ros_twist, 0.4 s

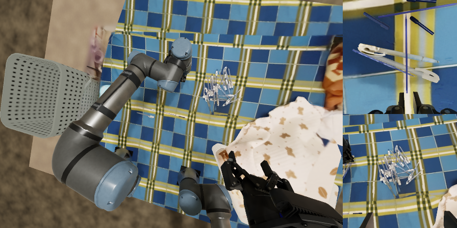R 370 -318 438, 51 -2 -86, -3 -100 0, 88. L 672 -60 57, 1 -4 -100, 100 7 0, 15. Camera 465 -113 781, -7 11 -99, 23 -97 -12

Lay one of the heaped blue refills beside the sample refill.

right_twist: {linear: {x: 0.000, y: 0.000, z: 0.000}, angular: {x: 0.00, y: 0.00, z: 0.00}}
right_gripper: {position: 0.088}
left_twist: {linear: {x: -0.001, y: -0.001, z: -0.061}, angular: {x: 0.00, y: 0.00, z: 0.00}}
left_gripper: {position: 0.015}
